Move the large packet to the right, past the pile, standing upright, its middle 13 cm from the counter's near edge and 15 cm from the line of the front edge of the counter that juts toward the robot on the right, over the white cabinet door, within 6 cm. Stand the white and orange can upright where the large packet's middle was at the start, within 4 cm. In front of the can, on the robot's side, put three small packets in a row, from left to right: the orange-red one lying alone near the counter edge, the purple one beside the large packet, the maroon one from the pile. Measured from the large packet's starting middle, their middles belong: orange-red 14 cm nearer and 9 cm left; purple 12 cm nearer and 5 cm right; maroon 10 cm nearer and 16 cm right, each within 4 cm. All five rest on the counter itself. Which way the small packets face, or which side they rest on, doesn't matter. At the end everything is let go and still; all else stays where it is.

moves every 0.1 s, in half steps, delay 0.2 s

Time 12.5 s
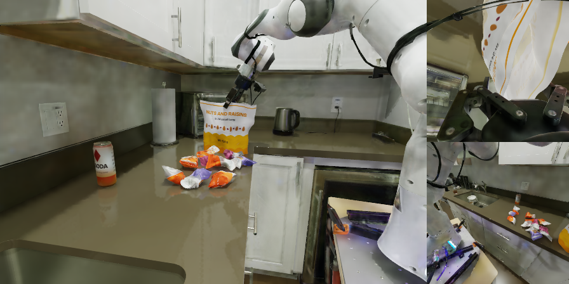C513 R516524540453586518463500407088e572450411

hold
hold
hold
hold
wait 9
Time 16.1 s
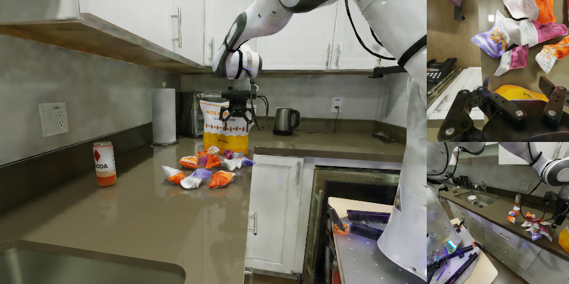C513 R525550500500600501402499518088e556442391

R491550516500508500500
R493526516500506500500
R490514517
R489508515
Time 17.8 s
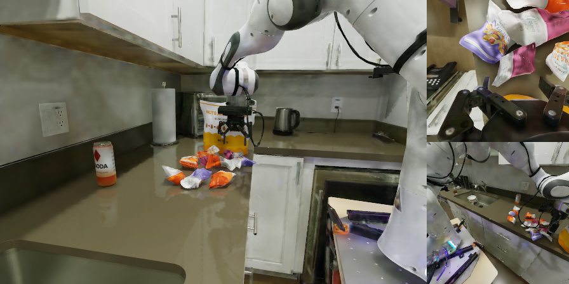C513 R524563502500600501403500524088e553449395

R504496495
R503496497
R503496497
R503496497
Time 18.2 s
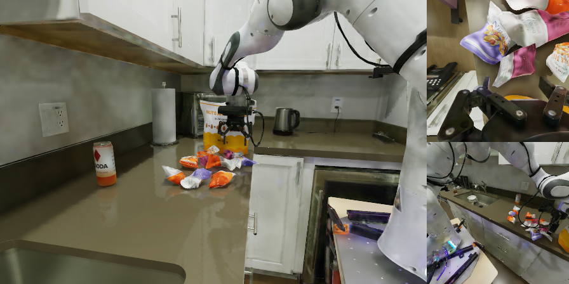C513 R524563501500600500403500524088e553449395

R501496498
R497518497500496500500
R493540497500492500500
R491562496500490500500
R494580499500490500500
R498578505502492501500
R500568511504494502500
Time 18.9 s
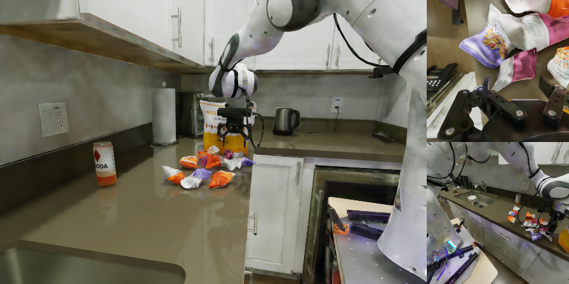C513 R523566500501600498403501522088e552450396

R496546514505496504500
R492530514504496506500
R489518515504496506460
R489514515504496506460
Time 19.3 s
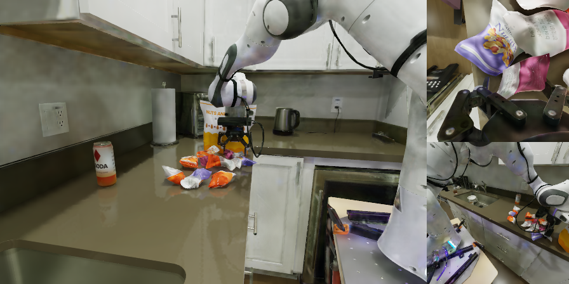C513 R524574499503600498402503521088e551453398

R489512515504496506460
R490514513504496506460
R493516510503496503460
R496518505501498503460
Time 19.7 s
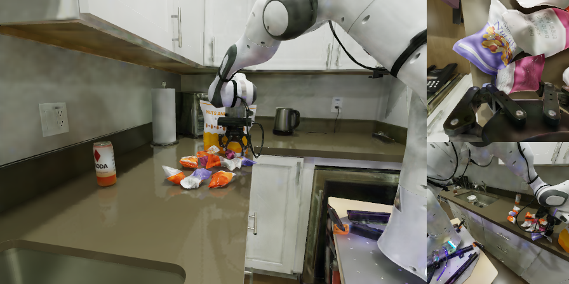C513 R523574500502600499402502521065e551453398

R497518503502498501460
R497516501502498501460
R500512500
R501508498
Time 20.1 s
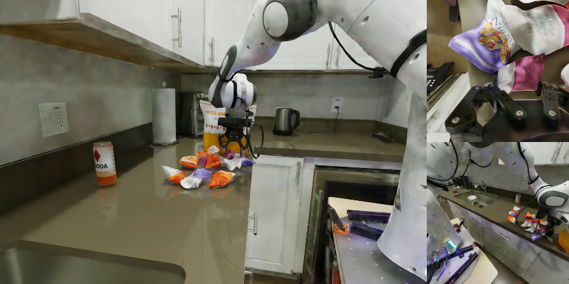C513 R523575501500600500402500520062e551454398

R502508496
R502508496
R502496496
R502486496
R502462496
R502440495
R502410495
R506380492
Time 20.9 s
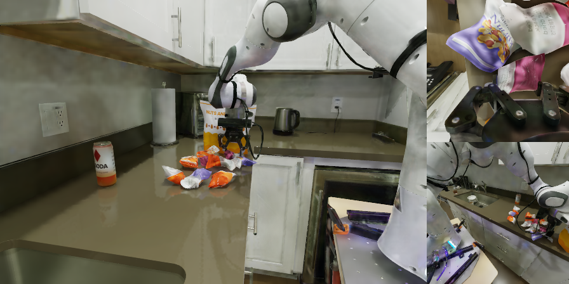C513 R522575501500600501402499519062e551454398

R510372487
R511376481495502496490
R513408477495504496490
R513438475496506494490
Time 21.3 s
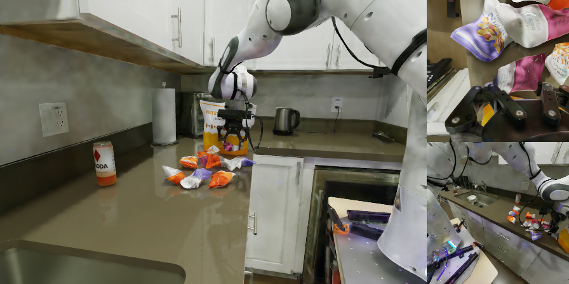C513 R521565504498600502402498517062e553451397

R515462476496506494490
R517472477497506492490
R519474478497506492490
R519474478497506492490
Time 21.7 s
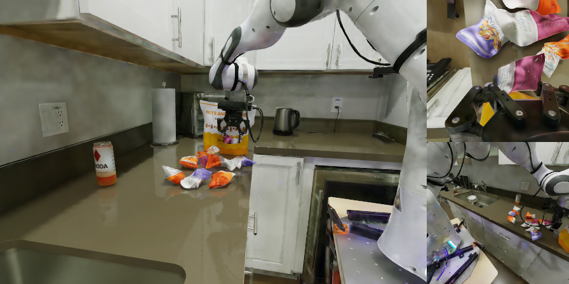C513 R520558503497600501402497517062e554447395

R514474480495504496490
R510478483
R508486488
R505494494
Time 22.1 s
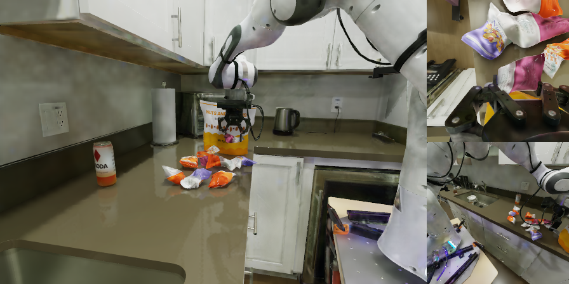C513 R522556502500600500402500519062e554446394

hold
hold
R497504503
R497502503
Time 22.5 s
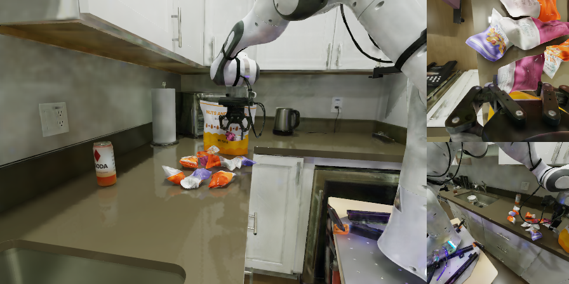C513 R523555500500600499402500520062e555444393

R496502505
R498502505
R498502505
R498502505
R498502505
R498502505
R498484505
R498464505
R492454474
R487448441
R476458388
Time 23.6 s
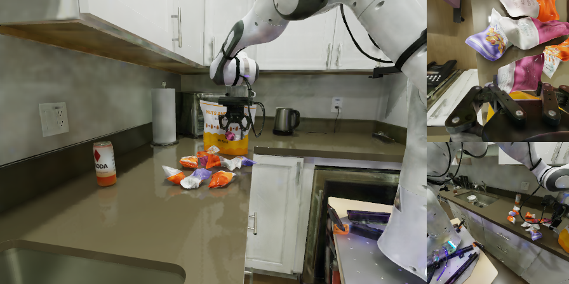C513 R522553501500600500402500519062e556444392

R470470344
R467482316499504502490
R470490304
R475494302
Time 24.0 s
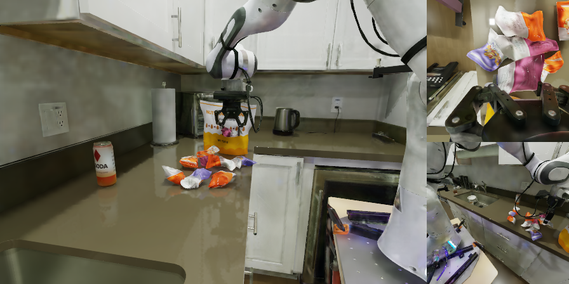C513 R517548488502600500402502519062e558437385

R479494304500504504490
R482492307499504506490
R480490311499504506490
R479490313499504508490
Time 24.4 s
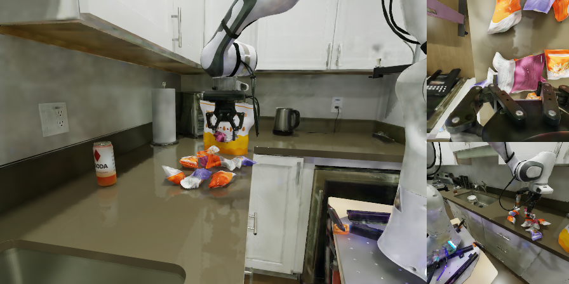C513 R510548462504600501402503519062e565427372

R477490314499504508490
R475504317499504508490
R471518320499504508490
R479554352499504508490
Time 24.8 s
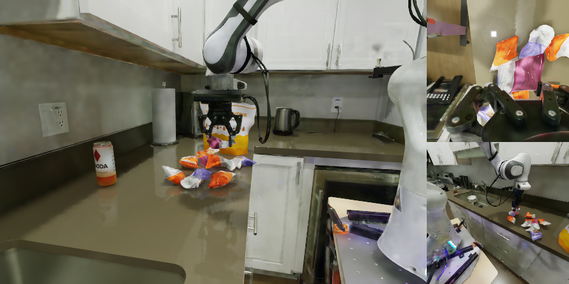C513 R505547435504600501402504520062e576420364

R487584387498504505490
R498602436
R501610468
R501602494
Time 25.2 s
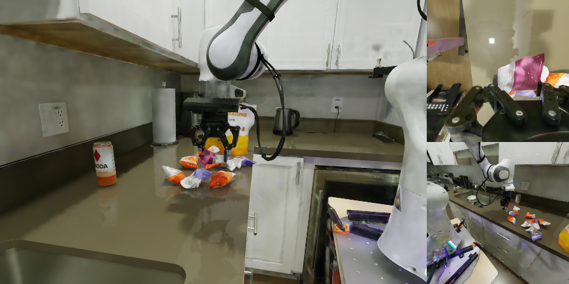C513 R501554413501600500402501520062e580419361

R500592504
R500572511
R499558513
R497538512
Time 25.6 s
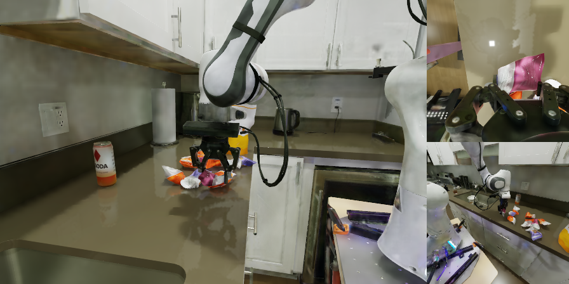C513 R501568409501600500402502522062e570422360

R494526513
R492514512
R492508512
R493506510500500504527
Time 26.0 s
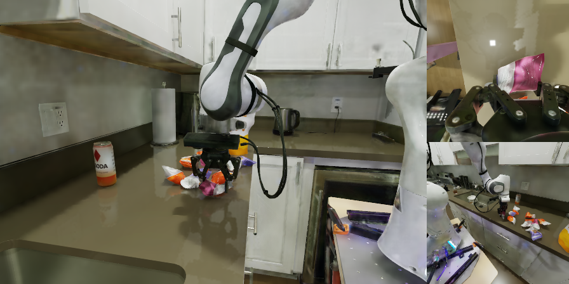C513 R502574409502600500402502522061e565425360

R495506511500500504527
R496506509500500504527
R499506508499500502521
R499504506500500500512
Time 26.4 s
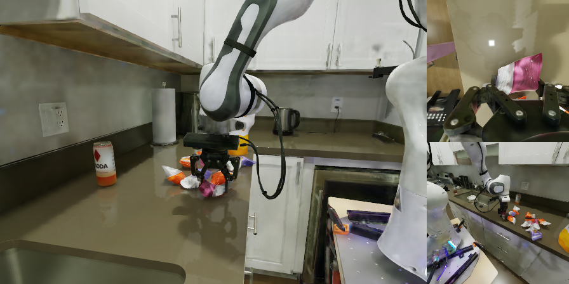C513 R501574409501600500402501522072e564425360

R498502504
hold
hold
hold
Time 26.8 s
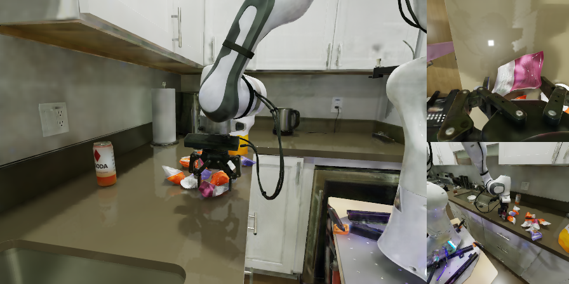C513 R501575410500600500402500522089e563425360

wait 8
R501482498
R501464498
R501428498
R504394495
R513366515497510501500
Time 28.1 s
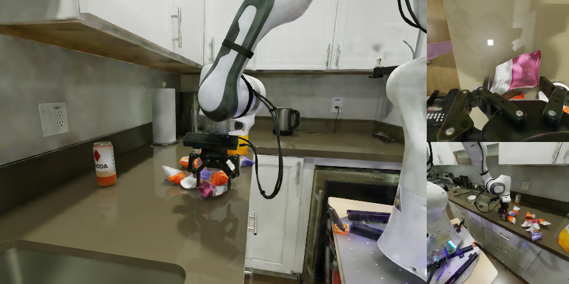C513 R500574411500600501402500521089e565425360

R523352537497518501500
R540386582497532501500
R550428617497542501500
R551494620496542498500
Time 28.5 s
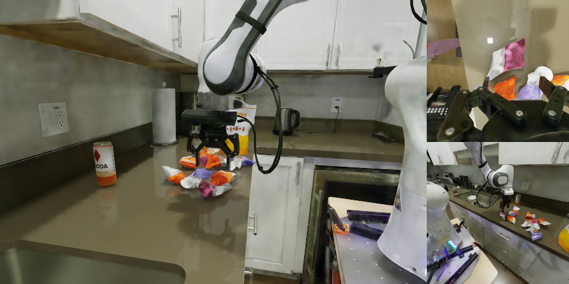C513 R500557416500600501403500525089e575420361

R544544606498536495500
R526576564499524493500
R510592537501512492500
R498578519502504495500
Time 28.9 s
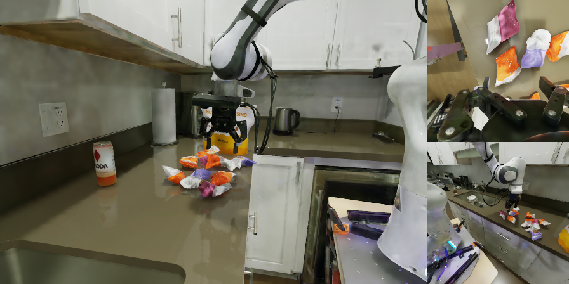C513 R507553432497600499410498544089e578420364

R495560511
R496534509
R498514510
R498502510
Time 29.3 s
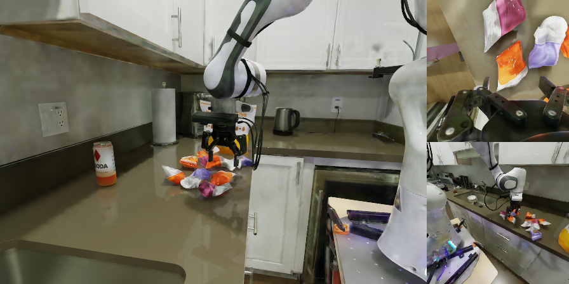C513 R508564434500600499412501547089e567424365

R499496508
R498498505
hold
hold
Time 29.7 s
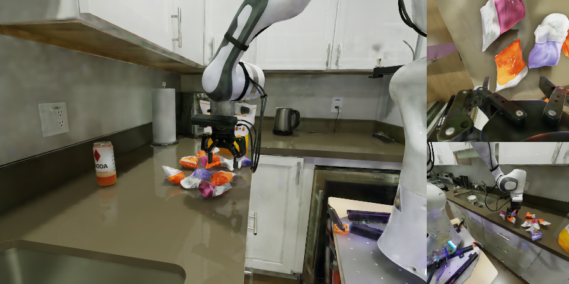C513 R508565435500600500412500547089e566425365

hold
hold
R500518500
R501536498500498500500
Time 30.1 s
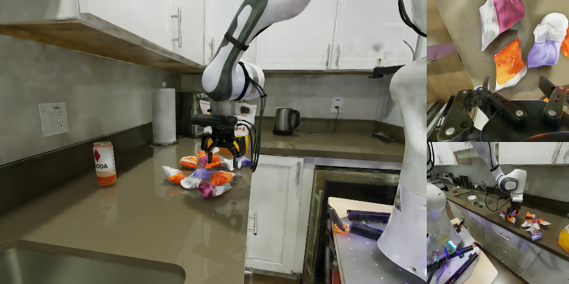C513 R507565435500600500412500547089e565425366

R503554499
R504566502
R505562502
R505550504
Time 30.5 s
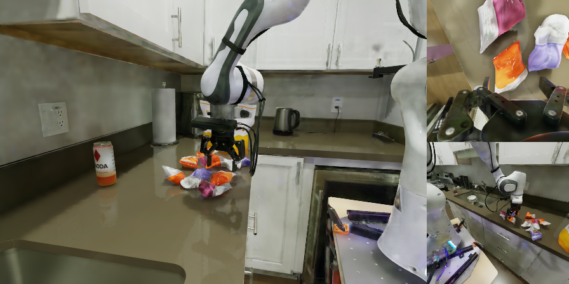C513 R507569435499600499411499546089e563427366

R502532505
R499516506
R498506505501500498460
R498502505500500500460
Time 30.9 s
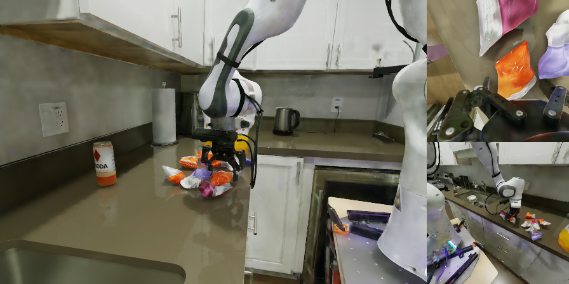C513 R508576435500600499411500546089e558430368

R498500504500500500460
R499502502500500500460
R500502500501500498460
R501504498501500498460
